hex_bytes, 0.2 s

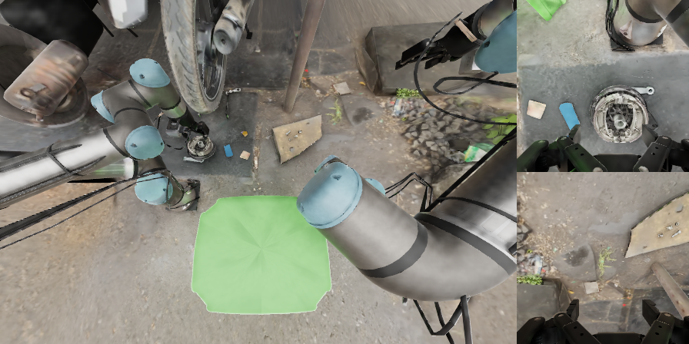R 486 331 470, 2 88 48, -100 2 0, 88. L -290 578 367, 0 100 0, -100 0 8, 87. Camera 744, -1 95 32, 100 1 0

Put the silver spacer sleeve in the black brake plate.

800800800800800800000800800800800800800000
